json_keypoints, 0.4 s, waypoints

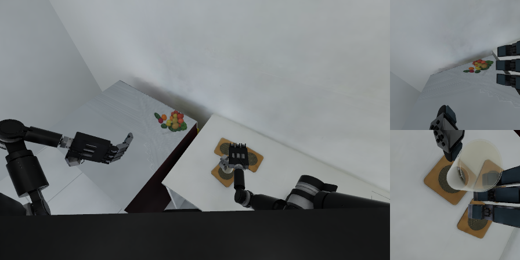R 473 -212 133, -21 3 -98, -65 75 16, 35, tips -110 -56 137, -122 -126 123, -87 -132 128, -52 -136 120. L 474 427 423, 90 31 -32, 29 -95 -9, 114, tips -112 41 144, -161 174 130, -136 197 129, -110 216 121. Base. Camera 43 -2 1086, 59 -1 -81, -2 -100 0
{"right": {"points": [498.0, -215.0, 250.6, 490.8, -232.2, 129.0, 455.5, -191.5, 137.5], "thumb": [-109.8, -55.9, 137.3], "index": [-122.0, -125.8, 123.2], "middle": [-86.5, -132.4, 128.5], "ring": [-52.5, -136.2, 120.3]}, "left": {"points": [366.8, 390.1, 461.6, 494.0, 362.9, 417.4, 454.8, 490.5, 429.2], "thumb": [-111.6, 41.3, 144.2], "index": [-160.7, 174.1, 130.1], "middle": [-136.1, 197.0, 129.5], "ring": [-109.7, 216.0, 121.1]}, "base": [0.0, 0.0, 0.000]}

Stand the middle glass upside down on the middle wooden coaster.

{"right": {"points": [497.1, -218.3, 231.4, 488.7, -234.0, 109.8, 455.0, -194.8, 118.4], "thumb": [-110.0, -55.9, 137.3], "index": [-121.6, -125.4, 123.7], "middle": [-86.6, -132.5, 128.4], "ring": [-52.7, -136.6, 120.4]}, "left": {"points": [366.5, 390.4, 461.8, 493.9, 363.2, 417.9, 454.7, 490.8, 429.7], "thumb": [-111.7, 41.4, 144.1], "index": [-160.6, 174.0, 130.1], "middle": [-135.4, 196.1, 129.9]}}
